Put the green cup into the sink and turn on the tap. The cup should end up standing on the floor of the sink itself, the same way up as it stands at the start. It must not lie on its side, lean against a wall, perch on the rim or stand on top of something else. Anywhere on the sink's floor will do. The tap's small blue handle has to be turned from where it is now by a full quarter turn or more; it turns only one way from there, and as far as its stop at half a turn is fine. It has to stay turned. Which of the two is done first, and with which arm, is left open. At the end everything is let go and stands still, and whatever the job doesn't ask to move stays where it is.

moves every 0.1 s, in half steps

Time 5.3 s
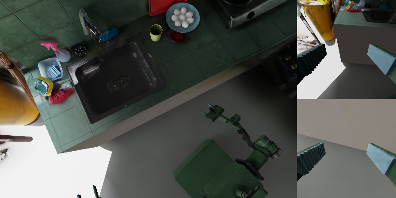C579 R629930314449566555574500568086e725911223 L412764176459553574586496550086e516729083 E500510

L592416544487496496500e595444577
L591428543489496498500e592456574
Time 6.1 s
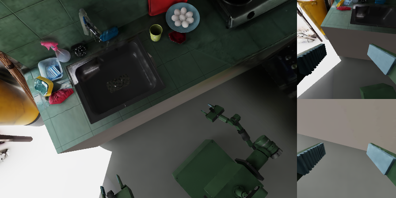C579 R629930314449566555574500568086e725911223 L446743192458565563583499556086e548718109 E500510

L539488520494498500500e537500528
L529492513e528500520
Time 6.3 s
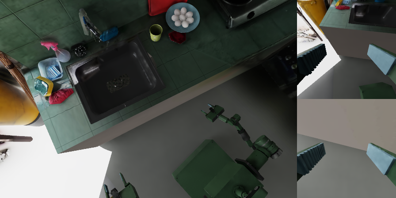C579 R629930314449566555574500568086e725911223 L450742194457566561582500557086e552718112 E500510

L516496506499498499500e516500512
L506498503e504500504
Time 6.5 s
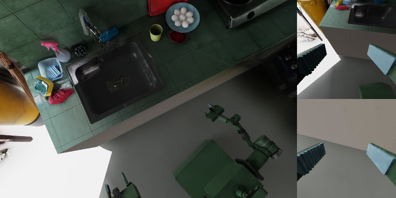C579 R629930314449566555574500568086e725911223 L451741194457567561582500558086e553718113 E500510

hold
hold
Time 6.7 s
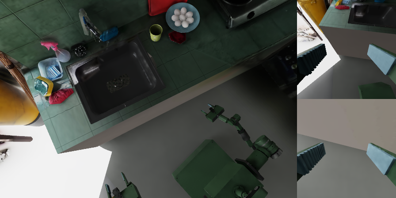C579 R629930314449566555574500568086e725911223 L451741194457567561582500558086e553718113 E500510

hold
hold
E657480
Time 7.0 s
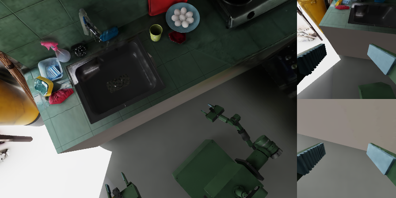C579 R629930314449566555574500568086e725911223 L451741194457567561582500558086e553718113 E506509

E657480
E610493
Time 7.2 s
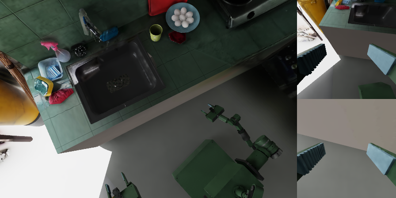C579 R629930314449566555574500568086e725911223 L451741194457567561582500558086e553718113 E525506

E540499
E506500
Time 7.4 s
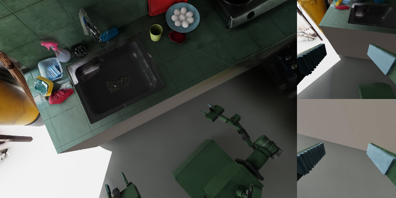C579 R629930314449566555574500568086e725911223 L451741194457567561582500558086e553718113 E531506

hold
B504501494
B509501488
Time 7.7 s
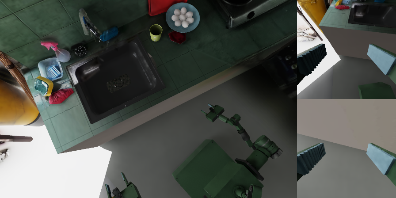C579 R629930314450566555574500567086e725911222 L451741194457567561582500558086e553718114 E531506

B513501484
B516501481
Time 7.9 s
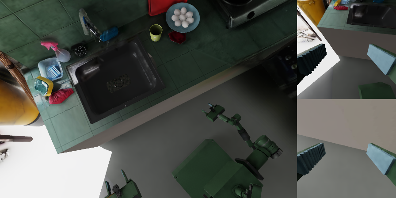C579 R631930315450566556575500566086e725911222 L451741199458567562583500556086e551718116 E531506

B517502480
B517502479
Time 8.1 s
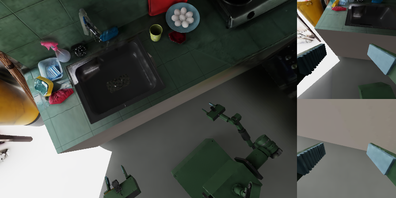C579 R632930317451566557576500565086e725911222 L450741204459567562584500555086e549718119 E531506

B517502479
B517502479
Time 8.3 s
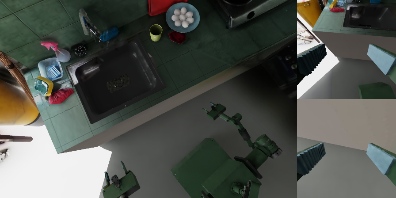C579 R634930318453566558577500563086e725911222 L450741209461567563585500553086e547718122 E531506

B517502479
B517503480
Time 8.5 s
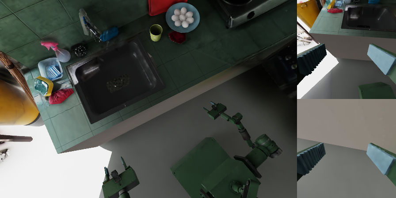C579 R636930320454566559579500562086e725911222 L450741214462567564586500551086e545718126 E531506

B517503480
B517503480
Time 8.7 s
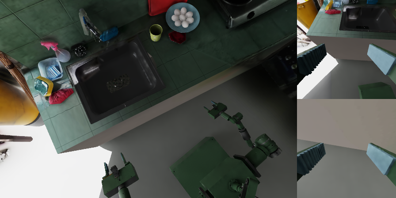C579 R637930322455566560580500560086e725911222 L449741219463567565587500550086e543718129 E531506

B517502479
B517502479
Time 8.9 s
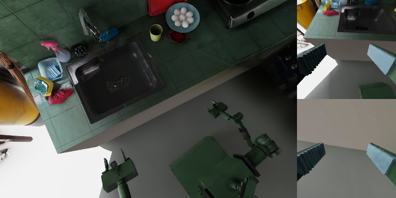C579 R639930323456566561581500559086e724911221 L449741224464567565588500548086e541718132 E531506

B517502479
B517502479
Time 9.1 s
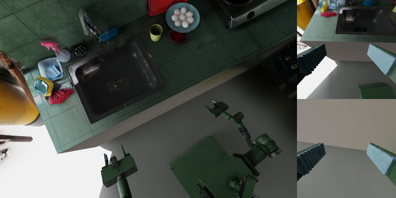C579 R641930324457566561582500557086e724911221 L449741230466567566589500546086e539718136 E531506

B517502479
B517502479
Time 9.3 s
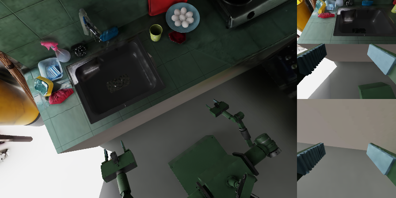C579 R642930326459566562583500555086e724911221 L449741235467567567590500544086e537718139 E531506

B517501479
B517501479
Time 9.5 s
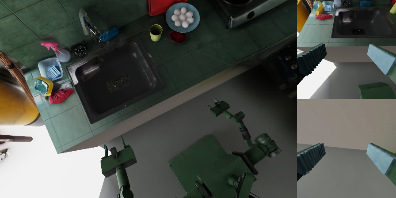C579 R644930327460566563584500554086e723911221 L449741240468567567590500543086e535718143 E531506

B518501479
B518501479
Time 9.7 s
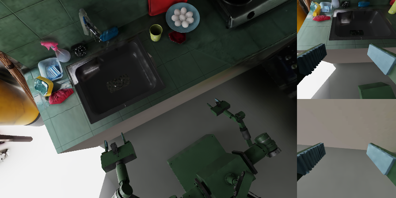C579 R646930329461566564585500552086e723911220 L449741245470567568591500541086e533718146 E531506

B518501479
B518501480
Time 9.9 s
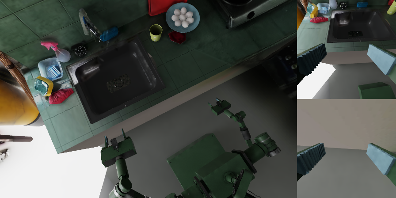C579 R648930330462566565586500550086e723911220 L449741251471567569592500539086e532718150 E531506

B517500480
B517500480
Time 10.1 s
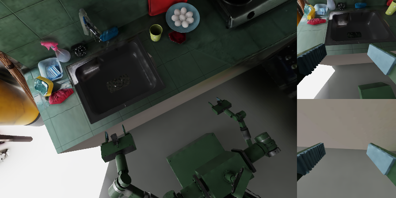C579 R650930331464566565587500549086e723911220 L450741256472567569593500537086e530718154 E531506

B517500479
B517501479
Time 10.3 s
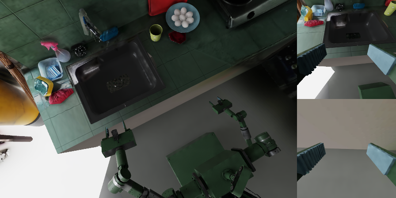C579 R652930333465566566588500547086e722911220 L450741261474567570593500536086e529718157 E531506

B517501479
B518501479
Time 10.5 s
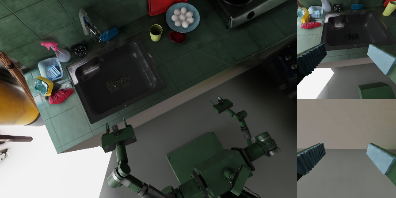C579 R654930334466566567589500545086e722911220 L451741266475567570594500534086e527718161 E531506

B518501479
B518501479
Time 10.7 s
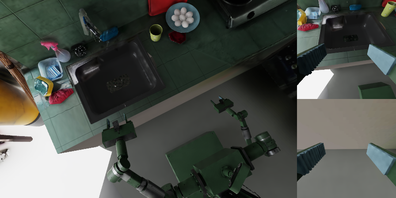C579 R656930335467566567590500543086e722911220 L451741272476567571595500532086e526718165 E531506

B517501479
B517500480
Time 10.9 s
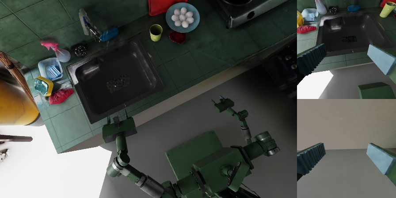C579 R658930336469566568591500542086e722911220 L452741277478567571595500530086e524718168 E531506

B517500480
B517500480
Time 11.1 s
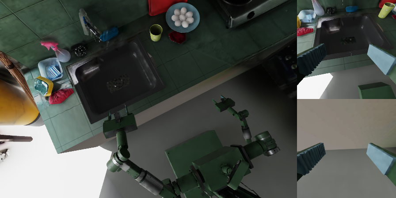C579 R660930337470566569592500540086e721911220 L453741282479567571596500528086e523718172 E531506

B518501479
B518501479
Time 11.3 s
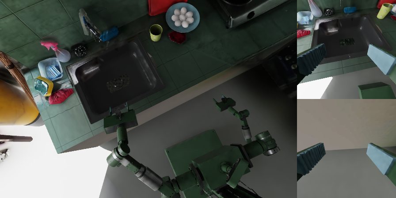C579 R662930338471566569592500538086e721911220 L454741287481567572597500526086e522718176 E531506

B518501479
B518501479
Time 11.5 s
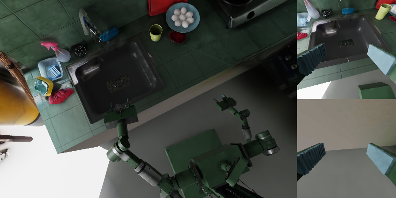C579 R664930339473566570593500536086e721911220 L455741292482567572597500524086e521718180 E531506

B517501479
B517501479
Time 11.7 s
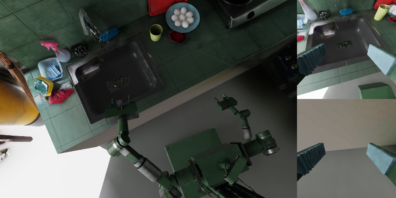C579 R666930340474566570594500534086e721911219 L457741297483567573597500522086e520718184 E531506

B517501479
B517501480
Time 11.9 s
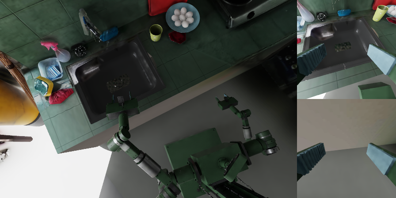C579 R668930341476566571595500533086e720911219 L458741302485567573598500520086e519718188 E531506

B518501479
B518501480
